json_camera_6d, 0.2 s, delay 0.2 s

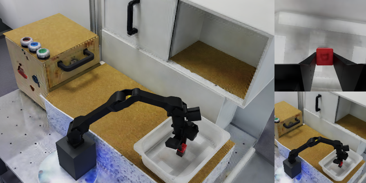R 216 263 1451, 19 86 47, -59 48 -65, 28. Camera 1184, 6 -76 -65
{"arm": {"position": [0.216, 0.263, 1.451], "rotation": [0.787, 0.158, -0.596, -0.588, 0.484, -0.648], "gripper": 0.028}}

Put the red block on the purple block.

{"arm": {"position": [0.216, 0.263, 1.450], "rotation": [0.788, 0.160, -0.595, -0.588, 0.482, -0.650], "gripper": 0.061}}
